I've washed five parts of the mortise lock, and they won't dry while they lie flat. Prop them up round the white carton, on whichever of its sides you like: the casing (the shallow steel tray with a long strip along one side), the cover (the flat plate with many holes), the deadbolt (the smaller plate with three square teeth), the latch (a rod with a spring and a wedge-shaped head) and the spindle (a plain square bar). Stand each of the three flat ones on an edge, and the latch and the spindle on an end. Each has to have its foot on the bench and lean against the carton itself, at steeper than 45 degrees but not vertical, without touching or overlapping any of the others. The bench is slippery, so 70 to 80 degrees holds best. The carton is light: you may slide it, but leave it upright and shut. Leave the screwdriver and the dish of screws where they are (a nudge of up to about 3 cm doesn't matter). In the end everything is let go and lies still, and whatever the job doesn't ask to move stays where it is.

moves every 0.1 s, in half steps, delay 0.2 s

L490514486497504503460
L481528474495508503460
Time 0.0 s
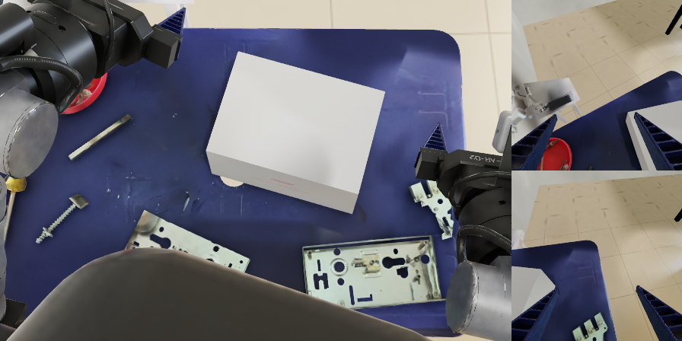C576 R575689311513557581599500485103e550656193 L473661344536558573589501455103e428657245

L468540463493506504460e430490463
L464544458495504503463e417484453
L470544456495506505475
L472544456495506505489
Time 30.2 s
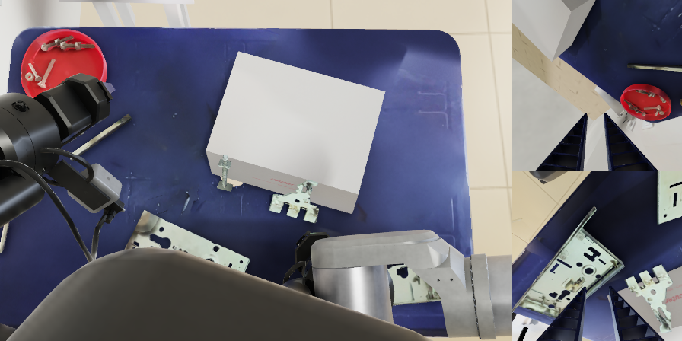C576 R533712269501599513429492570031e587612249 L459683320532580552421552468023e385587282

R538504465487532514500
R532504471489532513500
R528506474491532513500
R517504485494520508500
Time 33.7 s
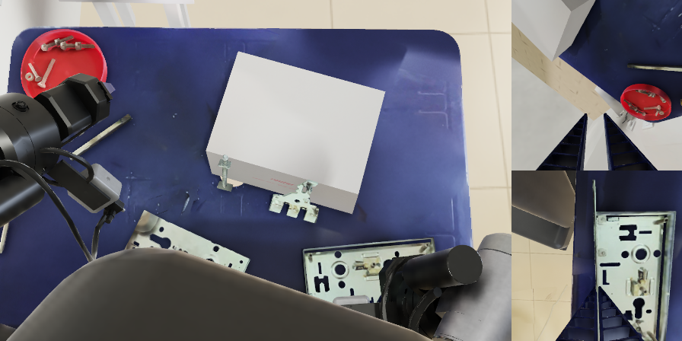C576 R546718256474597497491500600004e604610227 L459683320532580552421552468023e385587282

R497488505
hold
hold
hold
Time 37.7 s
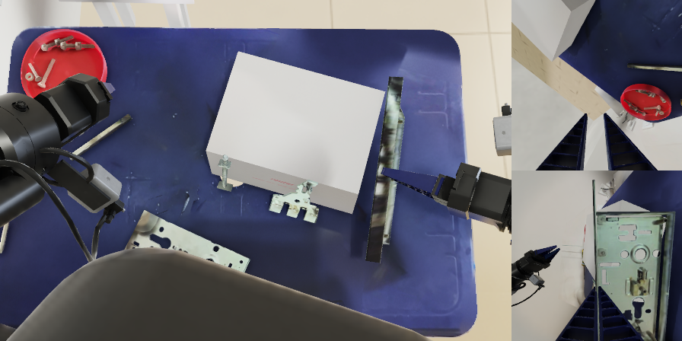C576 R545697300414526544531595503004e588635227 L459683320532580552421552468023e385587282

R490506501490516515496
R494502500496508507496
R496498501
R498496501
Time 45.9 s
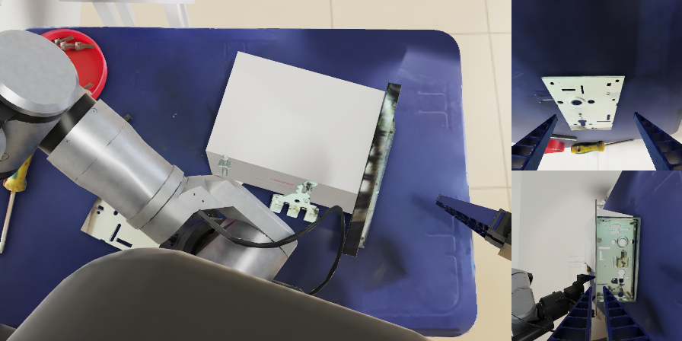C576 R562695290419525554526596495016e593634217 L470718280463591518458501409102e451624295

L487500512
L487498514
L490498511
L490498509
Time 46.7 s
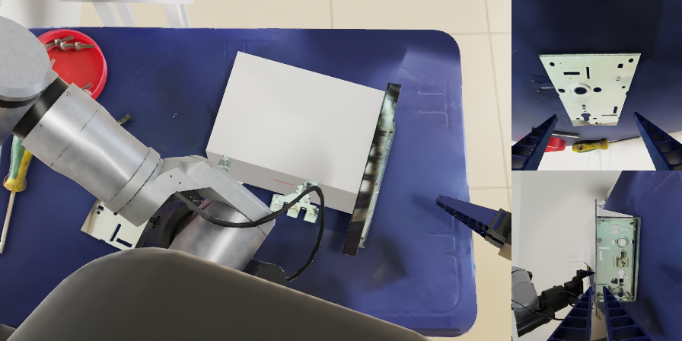C576 R562695290419525554526596495016e593634217 L466718284463591518459501409102e446622298

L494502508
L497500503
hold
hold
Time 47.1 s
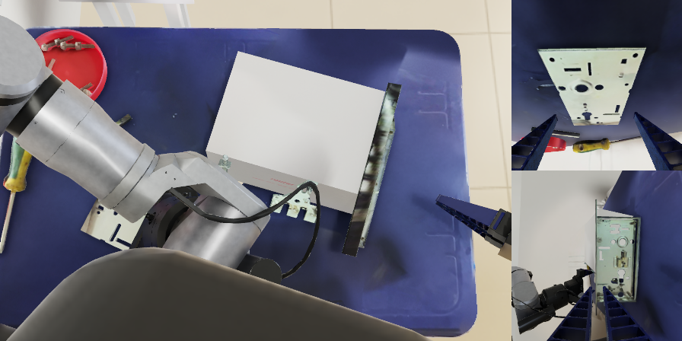C576 R562695290419525554526596495016e593634217 L465719285463591518458501409102e445622298

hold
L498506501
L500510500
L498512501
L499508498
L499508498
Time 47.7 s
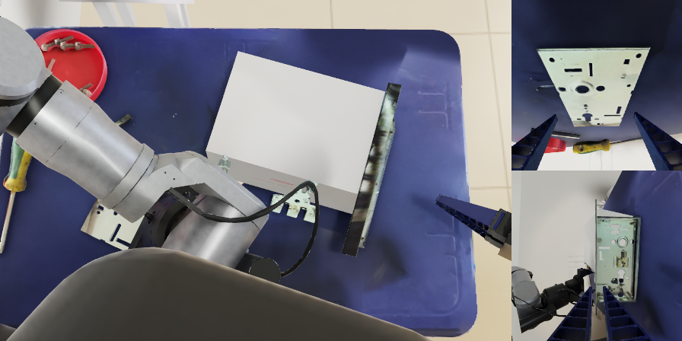C576 R562695290419525554526596495016e593634217 L465720285463591518458501409102e445622298

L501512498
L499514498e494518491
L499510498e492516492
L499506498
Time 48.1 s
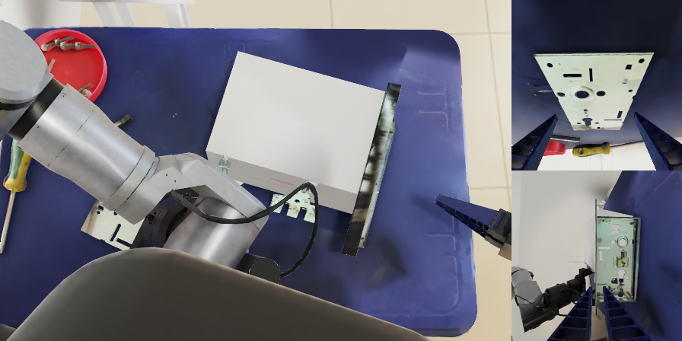C576 R562695290419525554526596495016e593634217 L465722285464591518458501409102e445623297

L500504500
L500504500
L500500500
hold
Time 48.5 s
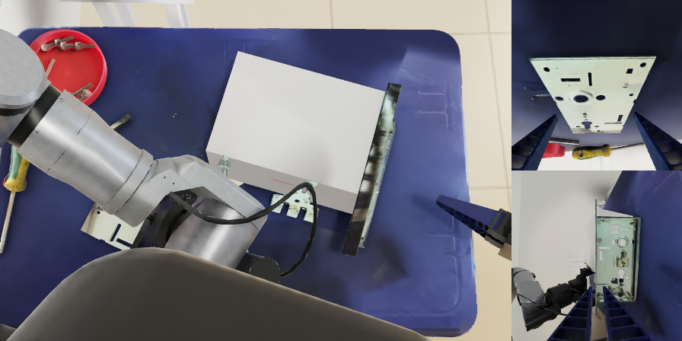C576 R562695290419525554526596495016e593634217 L464723285463591518458501409103e444625296

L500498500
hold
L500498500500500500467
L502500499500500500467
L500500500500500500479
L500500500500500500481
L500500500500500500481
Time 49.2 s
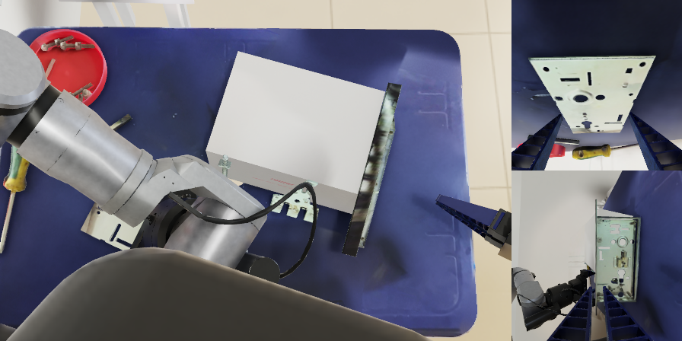C576 R562695290419525554526596495016e593634217 L464723285463591518458501409090e444624296

L500500500500500500481
L500490500
L500480500
L500464500
L500454500
L502470501
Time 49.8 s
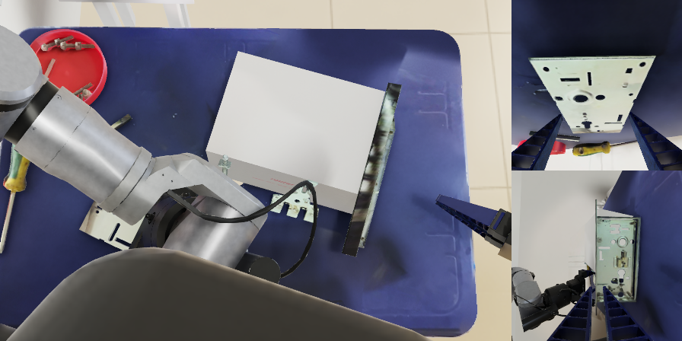C576 R562695290419525554526596495016e593634217 L464719285463591518458501409090e444623297

L502490501
hold
hold
L502482506504500484490
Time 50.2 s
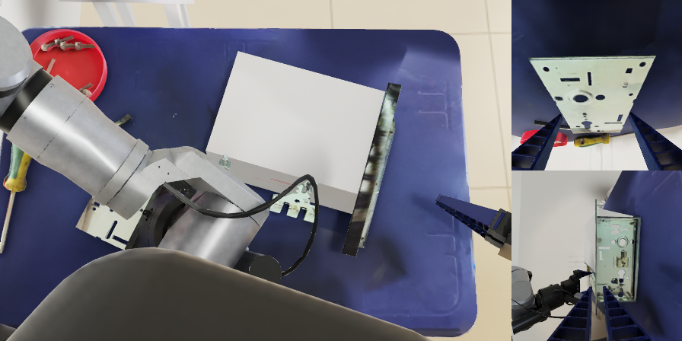C576 R562695290419525554526596495016e593634217 L465715285463591518458501409090e441619299

L505466511506498467490
L511460518506500461490
L516462523506500461490
L521466532504500462490
L523468539504502462490
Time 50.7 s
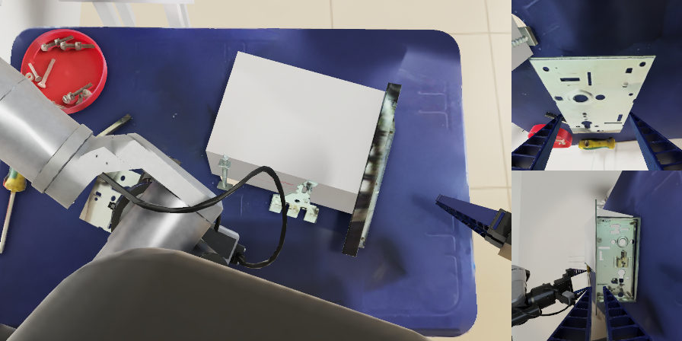C576 R562695290419525554526596495016e593634217 L467708290487596523461517409090e427612301

L523472550504504462490
L524476552502504462490
L526480559503504464490
L528482561503504464490
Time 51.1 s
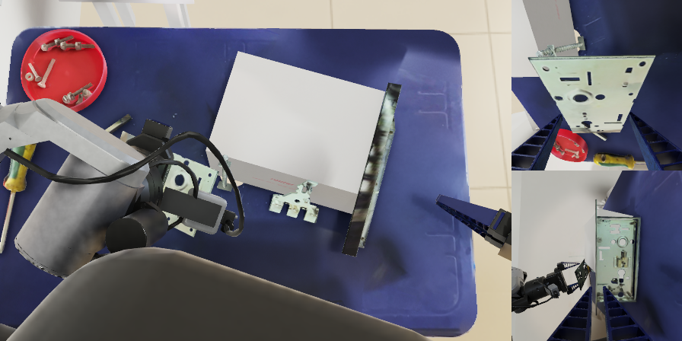C576 R562695290419525554526596495016e593634217 L472702300515595526466530411090e411603299

L515490540503502479490e459490478
L513494540501502479490e463494479
L526492551498506468490
L522492569500506467490
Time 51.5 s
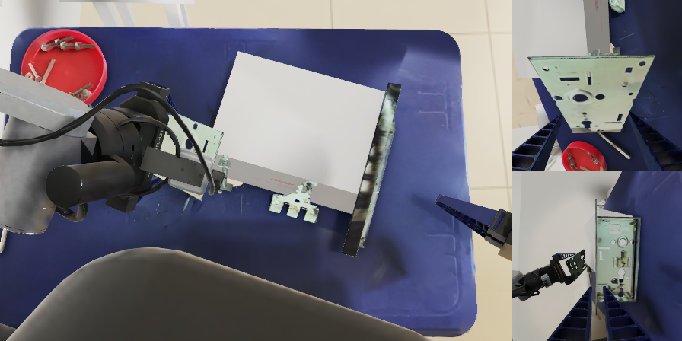C576 R562695290419525554526596495016e593634217 L478699309536590525470537412090e400598294

L521496563500506469490
L521498555496506470490
L518502551495508472490
L517504547493508473490
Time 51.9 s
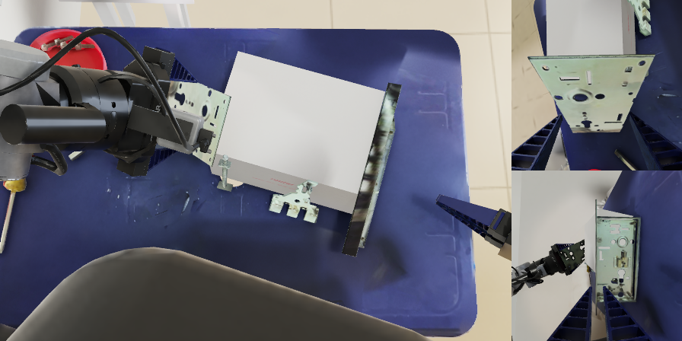C576 R562695290419525554526596495016e593634217 L484697320558579521475541412089e397597293

L516506537491508475490
L505506526496506486500
L505508519493506489500
L500500500500500500500
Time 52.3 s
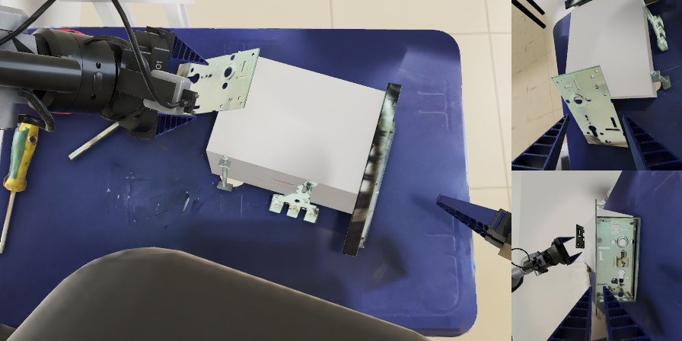C576 R562695290419525554526596495016e593634217 L487698328571569514477541412071e402595296

L500500500500500500500
L508498490494500493500
hold
hold
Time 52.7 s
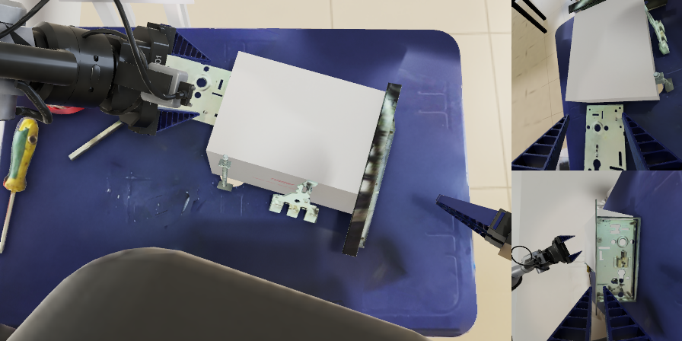C576 R562695290419525554526596495016e593634217 L488697328574567512478540411071e404595297

hold
hold
L491494506498488501533
L485486514494476500533
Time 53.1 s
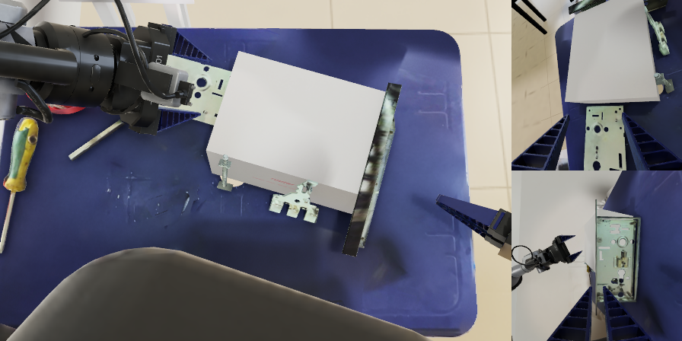C576 R562695290419525554526596495016e593634217 L488698328574567512478540411071e403596296

L486486510491470498521
L488492509491466498505
L489494507491464496500
L488492509491462496500
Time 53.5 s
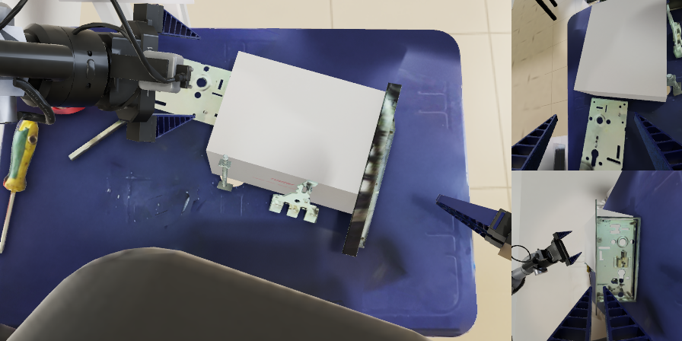C576 R562695290419525554526596495016e593634217 L485696331570568524497535406102e396600290

L488492509489462497500
L492492508489464497500
L492494508489466499500
L493494506489464499500
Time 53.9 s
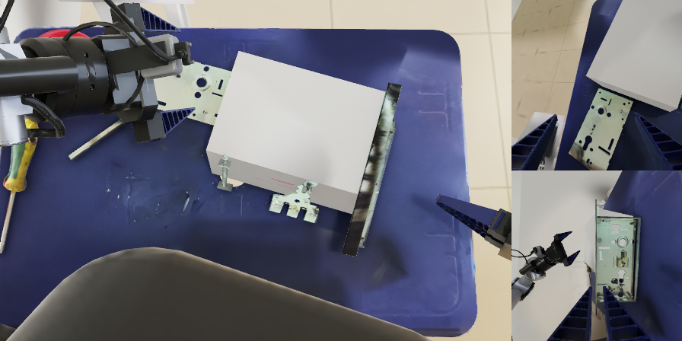C576 R562695290419525554526596495016e593634217 L481695334562569537524528407102e389610281

L496494507489464499500
L495496505489466497500
L494498508489466497500
L495500505487464499500
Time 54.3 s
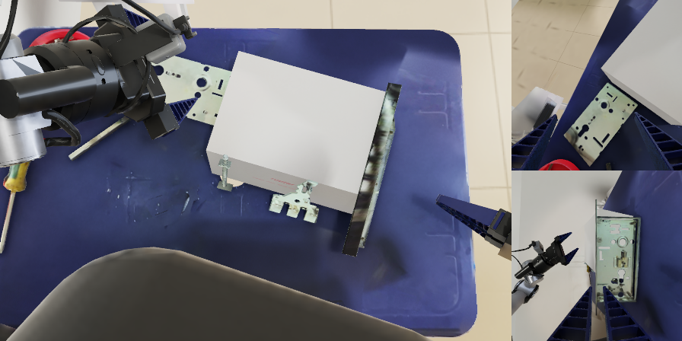C576 R562695290419525554526596495016e593634217 L479694336551572547548521415102e390617278

L498500507489464499500
L500500506489466499500
L497502505489466499500
L500500506489466499500
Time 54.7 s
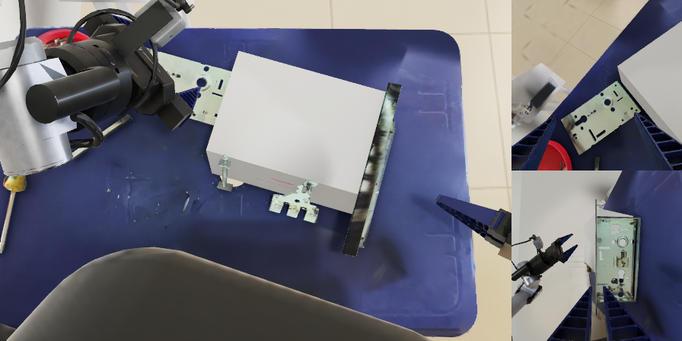C576 R562695290419525554526596495016e593634217 L477695337538577552569514429102e394624277

L502504506489464499500
L500504506491464498500e539538500
L499508504491464498500
L497510505489464499500
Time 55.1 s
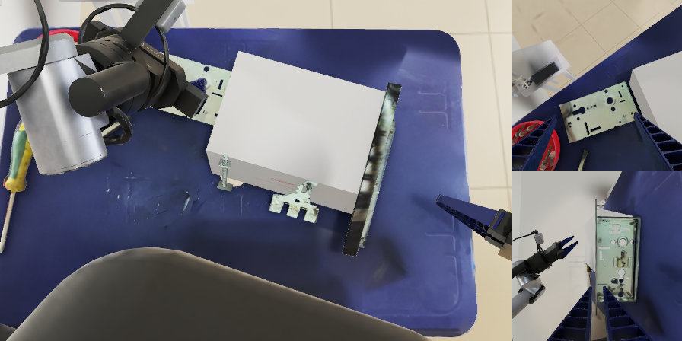C576 R562695290419525554526596495016e593634217 L476696338524581554585508449102e400630278

L500510506489464499500
L500510506491464498500
L501512504491464498500
L499514504491462498500
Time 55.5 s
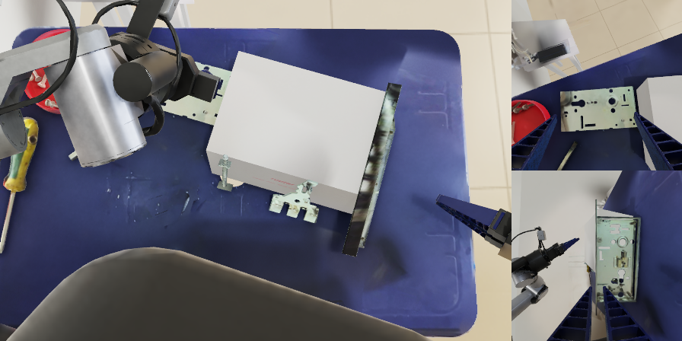C576 R562695290419525554526596495016e593634217 L475699339511585552596504473102e409636279

L501514504494462500500
L499516502494464500500
L501516502491464498500
L499516504494462500500
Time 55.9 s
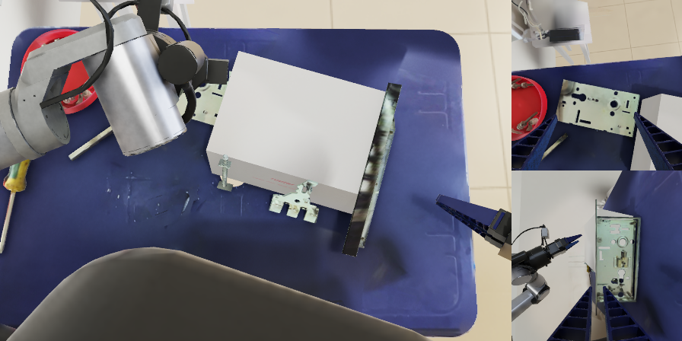C576 R562695290419525554526596495016e593634217 L475702339498588548600503500102e419640280

L501516504496462499500
L500518500494462500500
L498518501496462499500
L501518502496462499500
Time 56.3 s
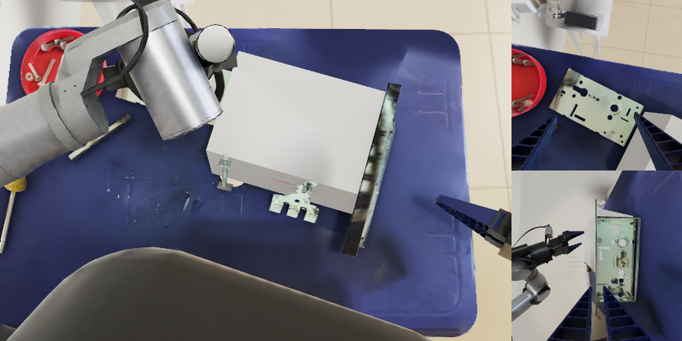C576 R562695290419525554526596495016e593634217 L475706339486590542596503527102e428642280

L500518500496462499500
L500516500498462499500
L498518499498462501500
L498518501498462501500
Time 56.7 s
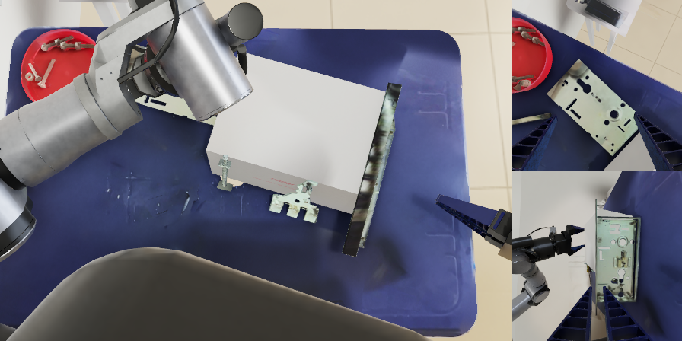C576 R562695290419525554526596495016e593634217 L475710339476591534585503553102e438643281

L500518500500462500500
L500516500500462500500
L502516499500462500500e535480516
L501514502502464499500e530478519
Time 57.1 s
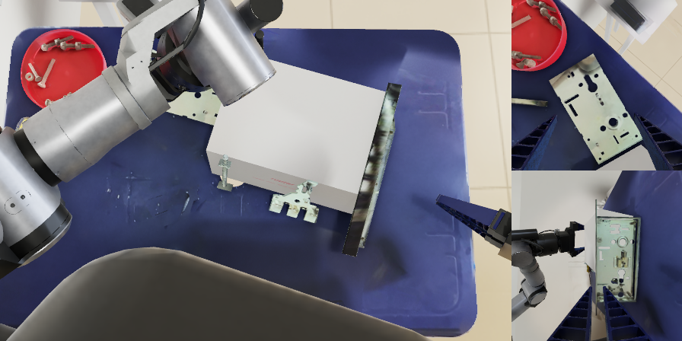C576 R562695290419525554526596495016e593634217 L474714339467591526567503574102e446641282

L501508502502480501500
L502508499501482502500
L502510499502474501500
L502508499502476499500
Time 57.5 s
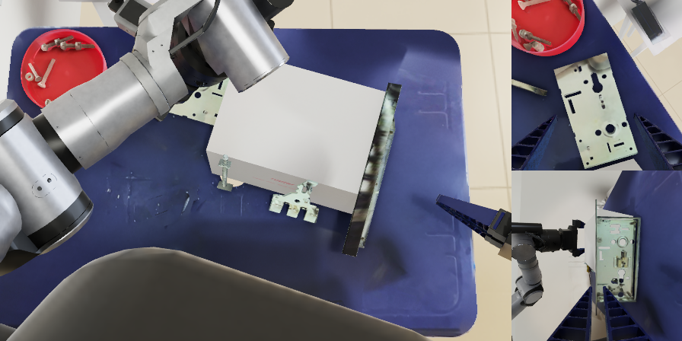C576 R562695290419525554526596495016e593634217 L474716339463591519551503586102e451638284

L502508499504474499500
L502510499504468501500e531472515
L502508499502480501500e522474515
L497498505503494503500
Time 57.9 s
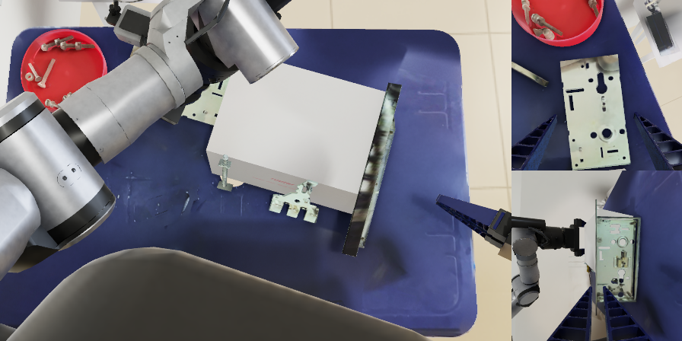C576 R562695290419525554526596495016e593634217 L475718338460591513531500595102e456635285

hold
hold
hold
hold
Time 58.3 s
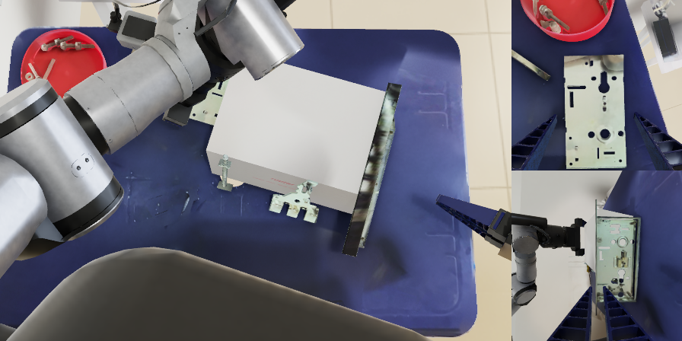C576 R562695290419525554526596495016e593634217 L474718339458590513529500596102e459633286

L498504501
L498510501
L500514500
L502508499
L502506499
L502510499
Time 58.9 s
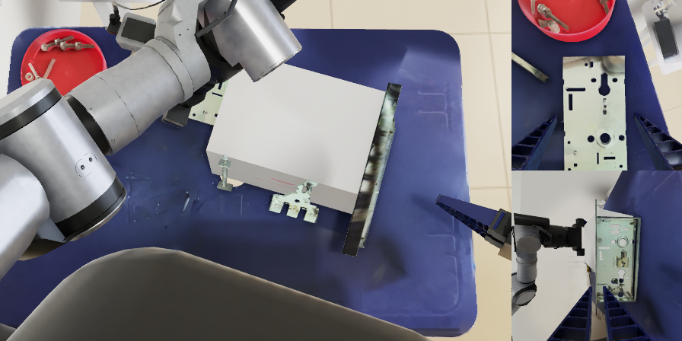C576 R562695290419525554526596495016e593634217 L474720339458590513528500596102e460633286

L501514498
L501508498e502492508
L502504499e500490508
L496502507
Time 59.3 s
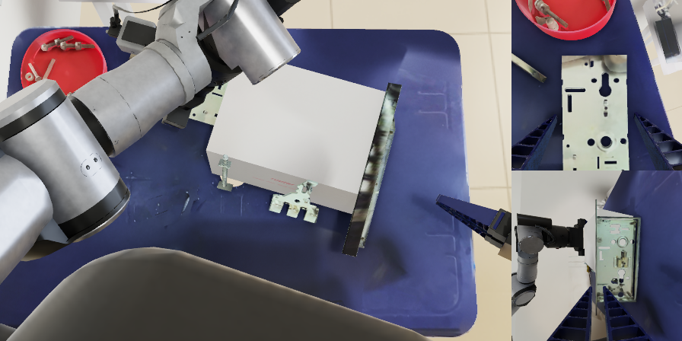C576 R562695290419525554526596495016e593634217 L474722338459590512528500596102e460632286

L500504500
L501506498
L504506499
L504506499
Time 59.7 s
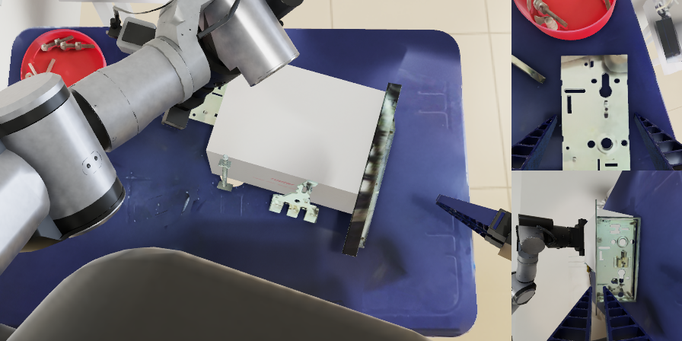C576 R562695290419525554526596495016e593634217 L473723339458590513528500596102e460632287

L500500500
hold
hold
hold
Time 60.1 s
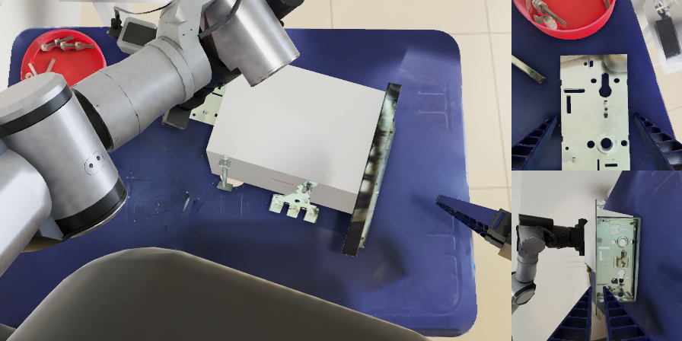C576 R562695290419525554526596495016e593634217 L473723339458590513528499596103e461631287

L501502498500500500467
L499502498501500502467
L500500500500500500479
L500500500500500500481
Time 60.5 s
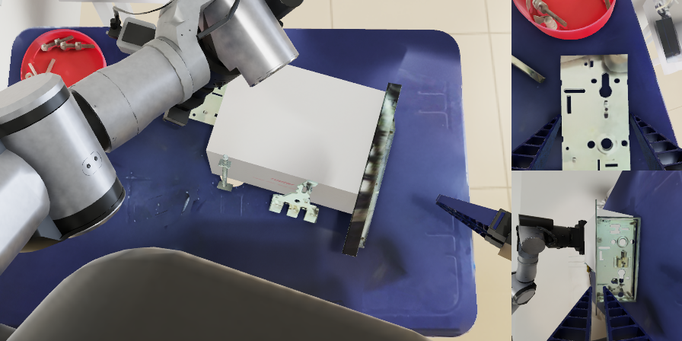C576 R562695290419525554526596495016e593634217 L473723339458590513528500596090e460632287

L502500499500500500481
L500500500500500500481
L500490500
L500480500
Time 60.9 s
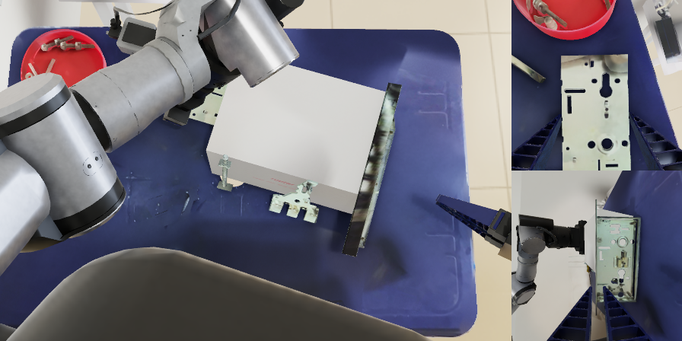C576 R562695290419525554526596495016e593634217 L473723339458590513528500596090e460632287

L501464502
L502454501
L503470503
L503490503
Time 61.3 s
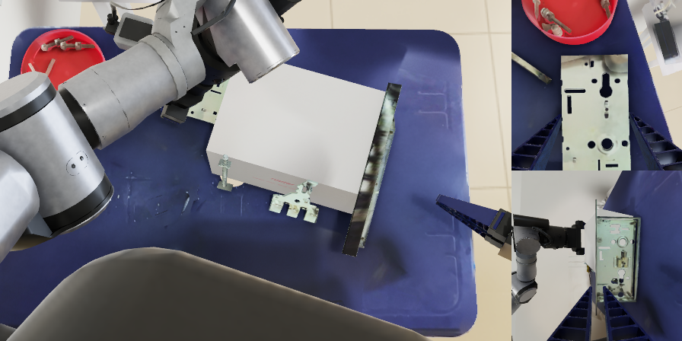C576 R562695290419525554526596495016e593634217 L473717338457590513528500596090e457632288

hold
hold
L491484498490500486490
L484472496483502474490
L479464497483502467490
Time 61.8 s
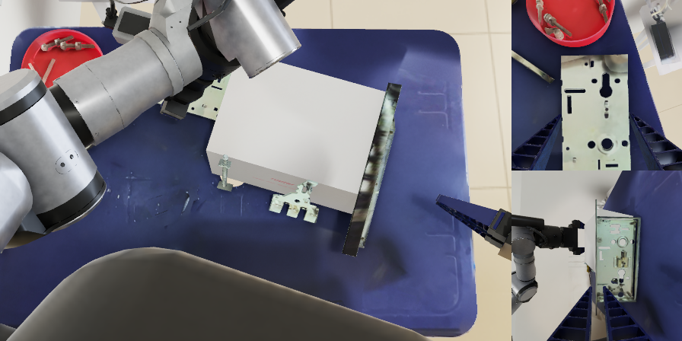C576 R562695290419525554526596495016e593634217 L473715338462592510529502596090e451633289

L487464489483504465490
L493464489485500465490
L505466488485498465490
L517470487486498464490e450488505
